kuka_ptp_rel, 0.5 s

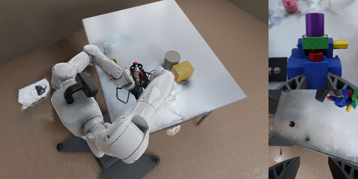R joints 82 -65 -73 -112 79 20 70, 305 -169 338, -9 14 -99, 100 2 -8, 39. L joints -155 57 166 -123 -137 30 86, 371 -8 141, 40 -20 -90, -41 -91 2, 25. Camera -6 -449 1199, 30 41 -86, 81 -59 0

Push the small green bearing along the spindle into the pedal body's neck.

R: PTP_REL {A1 0.15, A2 -0.42, A3 -0.34, A4 0.00, A5 0.25, A6 -0.37, A7 -0.02}
R: GRIP(39.9)
L: PTP_REL {A1 -0.80, A2 0.45, A3 1.16, A4 0.10, A5 -0.30, A6 -1.45, A7 1.05}
L: GRIP(0.0)
